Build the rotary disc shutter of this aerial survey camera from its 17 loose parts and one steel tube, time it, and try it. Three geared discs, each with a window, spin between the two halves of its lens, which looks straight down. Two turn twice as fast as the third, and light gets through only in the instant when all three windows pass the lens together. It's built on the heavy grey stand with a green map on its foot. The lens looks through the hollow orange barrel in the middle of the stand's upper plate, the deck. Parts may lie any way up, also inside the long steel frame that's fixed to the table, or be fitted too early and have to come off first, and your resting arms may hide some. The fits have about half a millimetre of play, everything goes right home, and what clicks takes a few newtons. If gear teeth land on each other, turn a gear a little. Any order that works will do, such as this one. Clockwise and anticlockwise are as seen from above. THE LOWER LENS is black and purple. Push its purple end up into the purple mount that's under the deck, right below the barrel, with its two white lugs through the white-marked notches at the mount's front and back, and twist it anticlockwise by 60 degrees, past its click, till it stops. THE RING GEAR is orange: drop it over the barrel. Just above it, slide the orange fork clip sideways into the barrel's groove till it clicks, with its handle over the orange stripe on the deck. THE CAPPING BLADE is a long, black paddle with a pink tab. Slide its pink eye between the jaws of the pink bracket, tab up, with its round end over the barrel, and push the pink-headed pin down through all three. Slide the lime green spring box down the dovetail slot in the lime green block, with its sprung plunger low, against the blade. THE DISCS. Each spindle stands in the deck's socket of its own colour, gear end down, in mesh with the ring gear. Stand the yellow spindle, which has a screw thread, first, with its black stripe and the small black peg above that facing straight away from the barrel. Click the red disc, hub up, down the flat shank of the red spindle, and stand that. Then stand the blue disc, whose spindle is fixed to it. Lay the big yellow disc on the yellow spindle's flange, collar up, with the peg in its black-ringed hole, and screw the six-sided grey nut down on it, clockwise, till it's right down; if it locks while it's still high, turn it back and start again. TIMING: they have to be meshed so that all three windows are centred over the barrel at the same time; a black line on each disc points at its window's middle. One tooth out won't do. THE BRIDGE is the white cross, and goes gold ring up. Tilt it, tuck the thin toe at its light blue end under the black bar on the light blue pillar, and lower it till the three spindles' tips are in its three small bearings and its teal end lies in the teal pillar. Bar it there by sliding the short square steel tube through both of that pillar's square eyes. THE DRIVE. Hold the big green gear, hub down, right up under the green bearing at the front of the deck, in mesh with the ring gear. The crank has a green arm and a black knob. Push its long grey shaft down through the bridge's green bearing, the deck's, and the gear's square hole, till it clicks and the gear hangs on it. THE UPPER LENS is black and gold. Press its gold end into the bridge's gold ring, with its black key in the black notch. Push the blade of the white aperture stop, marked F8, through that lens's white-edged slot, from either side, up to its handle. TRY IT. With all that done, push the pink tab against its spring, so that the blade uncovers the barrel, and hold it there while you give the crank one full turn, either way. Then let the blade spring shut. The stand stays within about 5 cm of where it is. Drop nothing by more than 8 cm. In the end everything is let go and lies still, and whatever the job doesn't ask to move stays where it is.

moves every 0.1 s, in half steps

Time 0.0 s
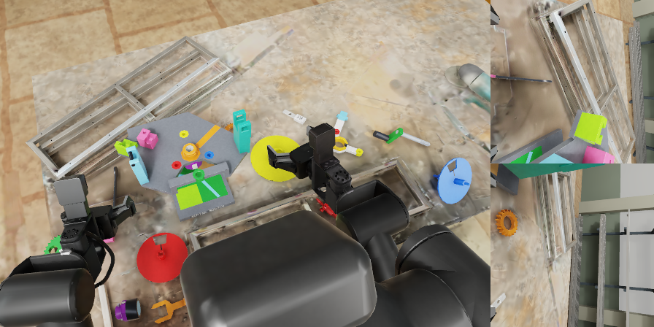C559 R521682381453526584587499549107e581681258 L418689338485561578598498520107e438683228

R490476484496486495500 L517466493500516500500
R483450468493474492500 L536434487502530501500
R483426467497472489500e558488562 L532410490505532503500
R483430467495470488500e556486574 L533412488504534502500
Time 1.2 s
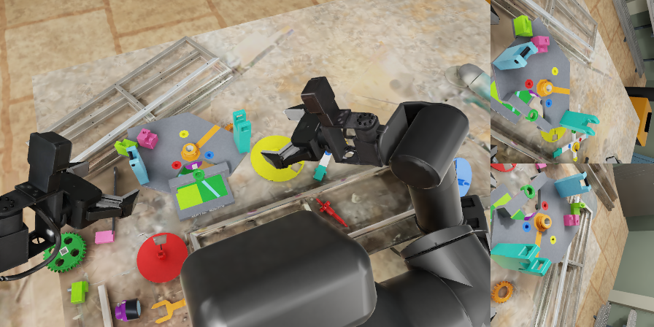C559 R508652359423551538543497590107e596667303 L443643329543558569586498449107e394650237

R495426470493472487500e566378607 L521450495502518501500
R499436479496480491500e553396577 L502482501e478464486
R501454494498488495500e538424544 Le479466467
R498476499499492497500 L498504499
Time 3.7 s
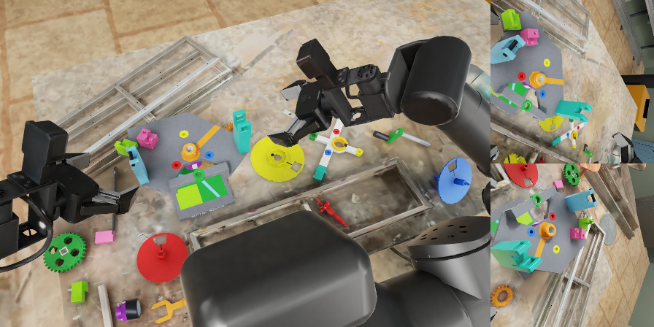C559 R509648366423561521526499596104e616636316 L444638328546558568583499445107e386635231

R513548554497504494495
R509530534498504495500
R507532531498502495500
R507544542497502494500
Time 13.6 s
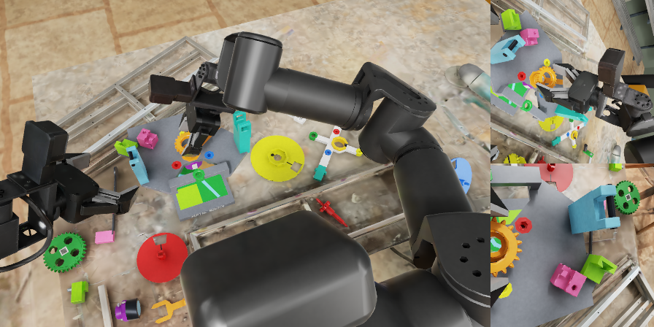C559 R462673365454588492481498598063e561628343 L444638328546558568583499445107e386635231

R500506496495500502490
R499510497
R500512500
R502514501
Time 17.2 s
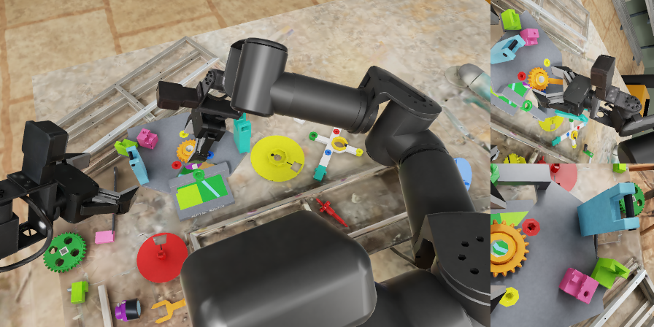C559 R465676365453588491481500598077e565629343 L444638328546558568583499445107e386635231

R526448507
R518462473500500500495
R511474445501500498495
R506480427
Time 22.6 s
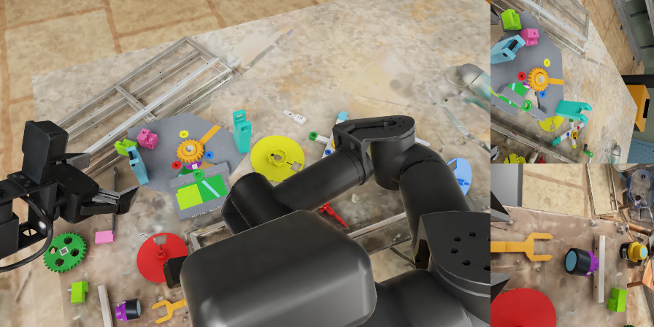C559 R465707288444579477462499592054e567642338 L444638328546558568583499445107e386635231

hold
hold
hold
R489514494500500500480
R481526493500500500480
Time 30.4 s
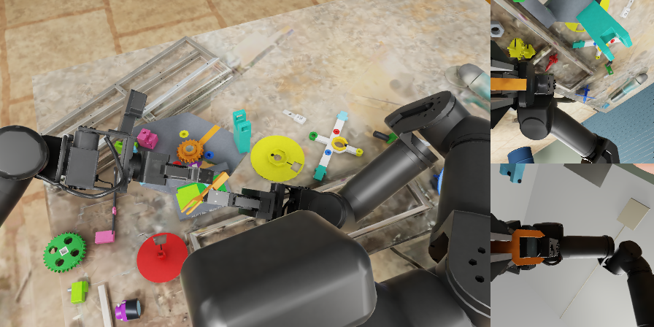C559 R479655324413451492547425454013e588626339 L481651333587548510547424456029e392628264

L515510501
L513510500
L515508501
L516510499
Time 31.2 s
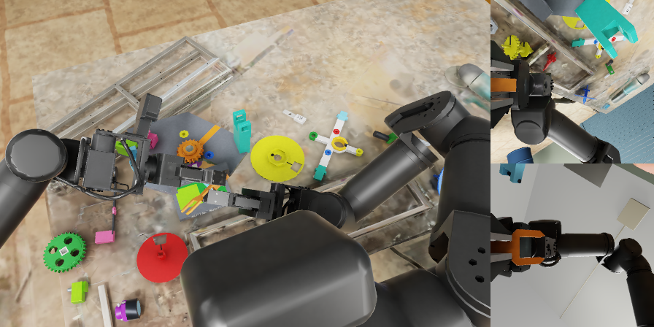C559 R479655324413451492547425454013e588626339 L486654334587548510547424456029e394630266

L507504499
L503502499
hold
hold
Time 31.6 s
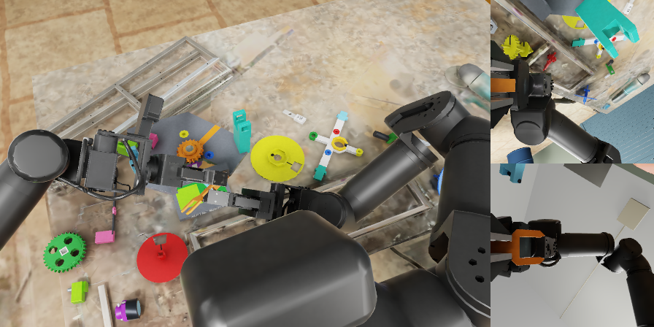C559 R479655324413451492547425454013e588626339 L487654334587548510547424456029e394631266

L503502499500500500471
L501502498500500500471
L501500498500500500483
L500500500500500500487
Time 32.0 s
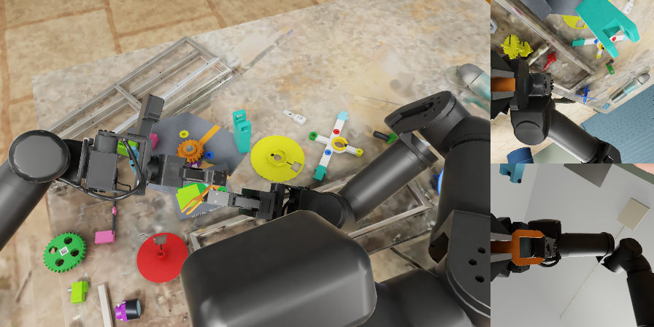C559 R479655324413451492547425454013e588626339 L487654333587548510547424456014e394631266

L500500500500500500487
L500500500500500500487
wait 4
R500500500500500500516
R500500500500500500516
R500500500500500500513
hold
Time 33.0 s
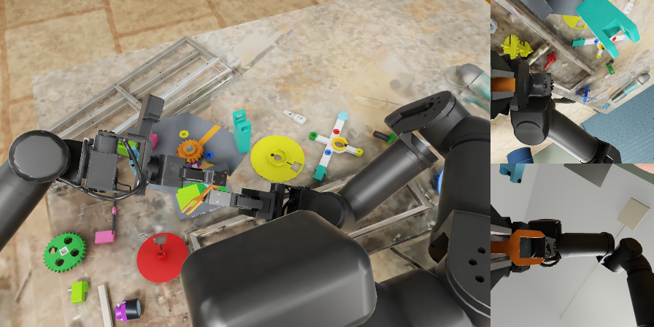C559 R479655324413451492547425454027e588626339 L487654333587548510547424456014e395631266

hold
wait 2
R519510503
R537520503
R539528507
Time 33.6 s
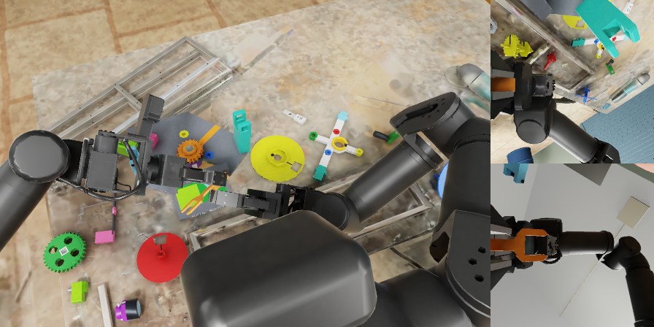C559 R484657324414450491548425453028e590626338 L487654333587548510547424456014e395631266

R534524504
R528518503
R517512502
R514512503
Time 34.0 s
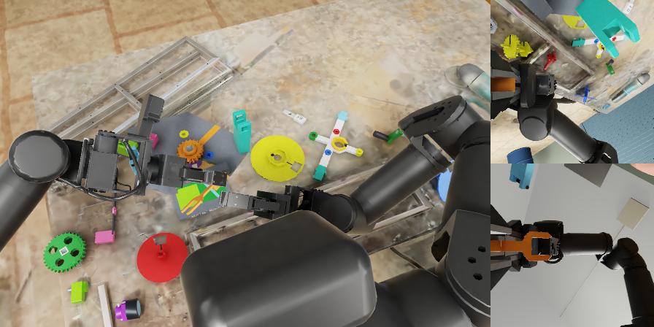C559 R488660325414450492547425453028e593626337 L487654333587548510547424456014e395631266

R515512501
R516512504
R514510503
R514510503
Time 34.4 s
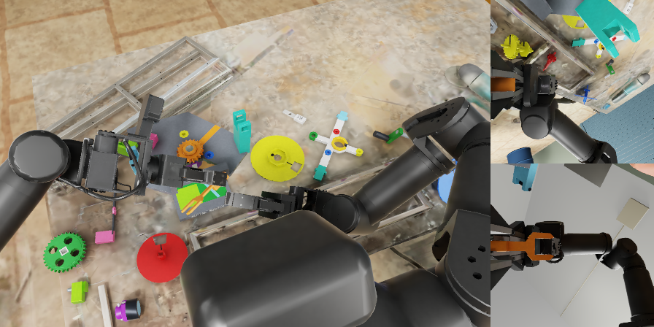C559 R491661325414450492547425453028e594626336 L487654333587548510547424456014e395631266

R515512501e519508490
R512510502e517508489
R507506504
hold
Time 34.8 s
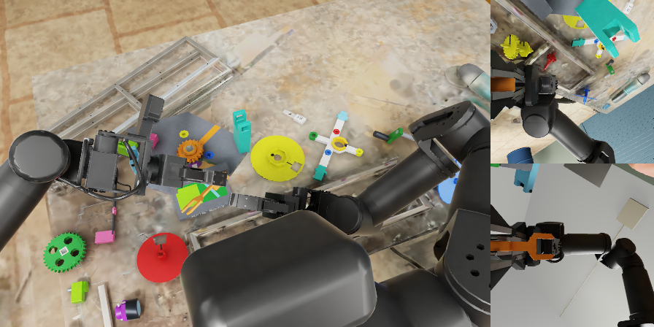C559 R492662325413451492547425454028e597627335 L487654333587548510547424456014e395630267

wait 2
R507496508484502496508 L497496514507494513490
R513486514468504492508 L496492529515488523490
R516478517463506492512 L498488544518486525490
R515478519463506492509 L495494554516486526490
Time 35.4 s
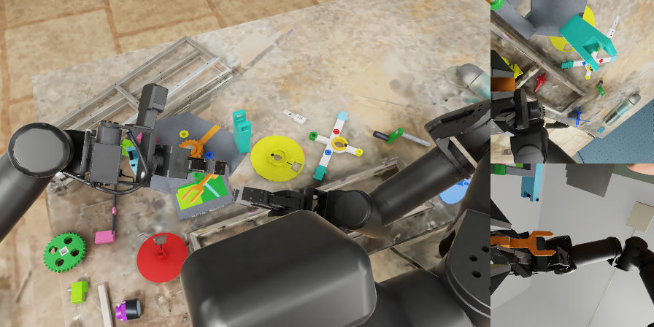C559 R495660328411455505542414470039e603624332 L486654341577560523563437454014e395627269

R511478517466506491512 L493500562515488523490
R510478516470504493508 L491504570515488523490
R507482513479502498505 L492508554511490517490
R505486512481504497508 L495510554511494513490
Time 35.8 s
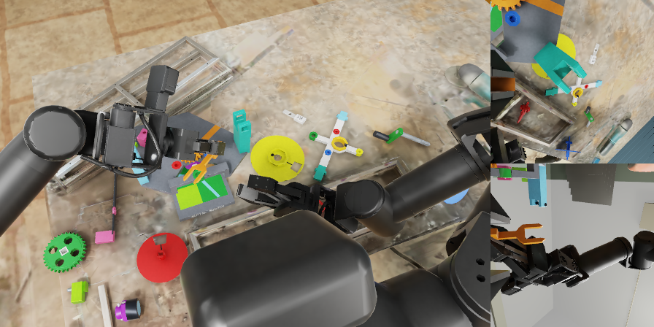C559 R496657331409460515538408486049e609619329 L485654351566567534573451453014e398624275

R504486513476504494508e533492475 L491518565514496516490
R507484513475504496505e535492471 L494518564514500516490
R507480517477504497508 L495522563514502516490
R503482515476504494507 L494528564514502516490e533508533
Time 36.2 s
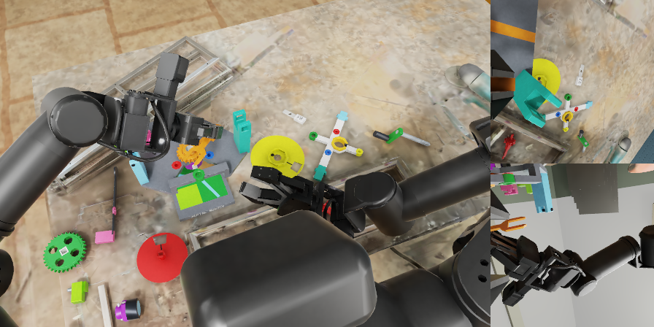C559 R497655334408470525532405504059e616617323 L483659367556571543580468449014e404623282

R503480515478504495505 L496530561514504516490e534510531
R504480513477504497508 L499534558515504515490
R505480516477504497507 L499540558515504515490
R504480513477504497505 L501544555512504515490
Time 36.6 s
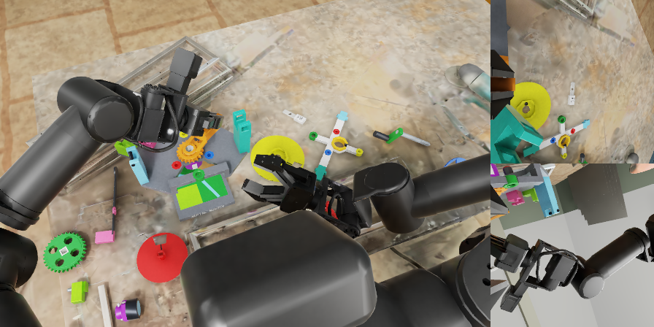C559 R498652337408479532529407521068e621615317 L482666379549571550581484443014e410625287

R503480515477504497508 L504550549514504516490
R503480515477502497507 L507554547516506517490
R503480515478504495500 L508558540514506516490
R504478518471506494508 L505536521507502508490
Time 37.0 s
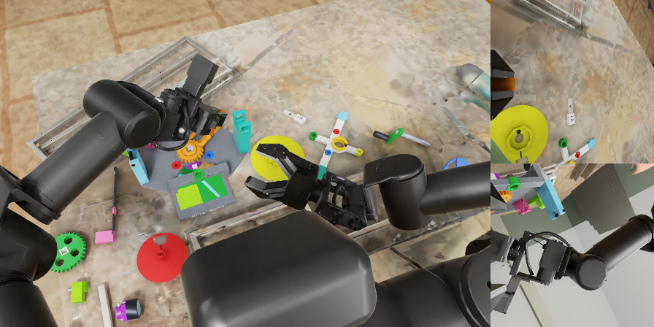C559 R499650340408490538525411538076e626614311 L484675389543571556580499439014e415627291

R503474520467504494507 L501516503
R505472521466504496511
R505472521466506496507
R503474520467506494511
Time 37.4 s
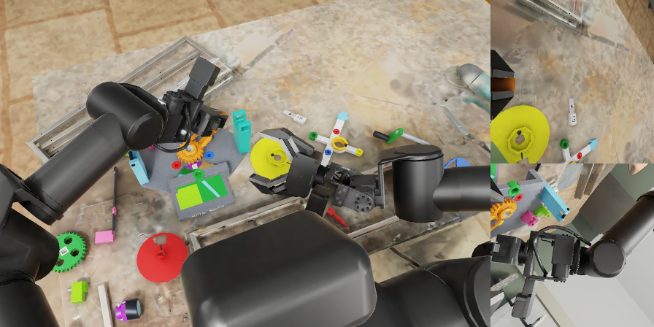C559 R500646344409506542523424561088e630614304 L484676389543571556579500439014e416627291

R502474522468506492507
R502474522467506494511
R503474520467506494507
R504478518468504492510
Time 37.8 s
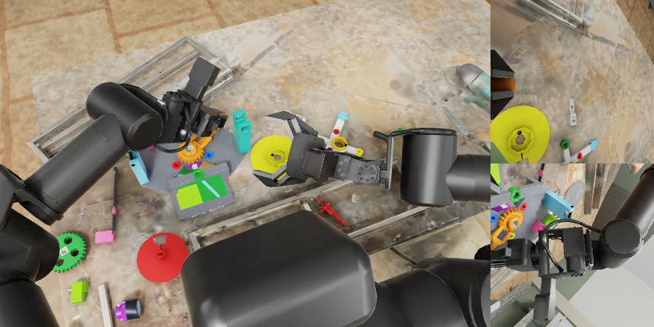C559 R501644348412523541521442579099e631614301 L484676389543571556580499439014e416627291

R504476518468504492507
R505478521468506492506
R504478522468506492500
R503482520468504492500
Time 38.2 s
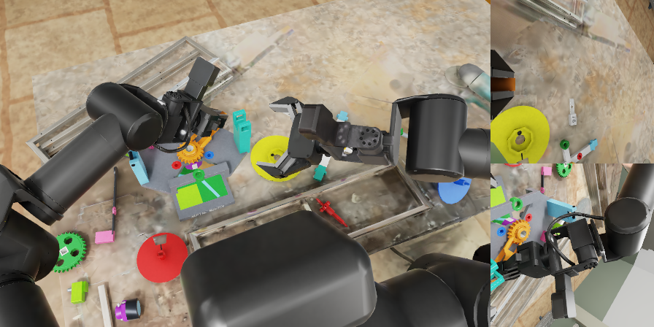C559 R502641351415539536522464591106e630611304 L484676389543571556580499439014e416627291

R503484520470504493500
R503488515482504495500
R504490513482504495500
R506494510470504493500
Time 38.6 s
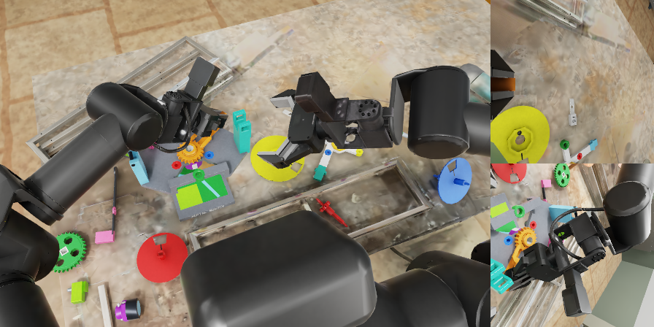C559 R503640353418549529523482596106e628607308 L484676389543571556580499439014e416627291

R504492513480504494500
R506492514480504494500
R508498511468504492500
R505494512482504495500
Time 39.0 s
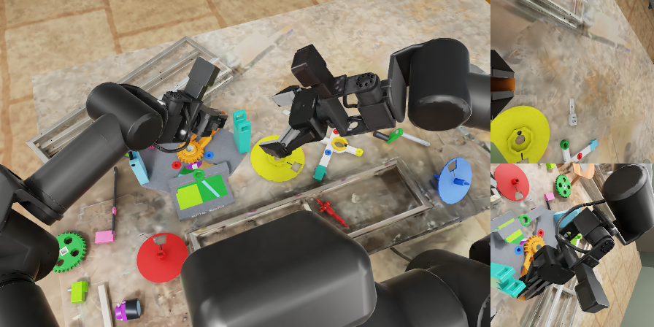C559 R504639355421558521525499597106e625603311 L484676389543571556580499439014e416627291

R500494509e496504507
Re499510502
R502504501
R502504501
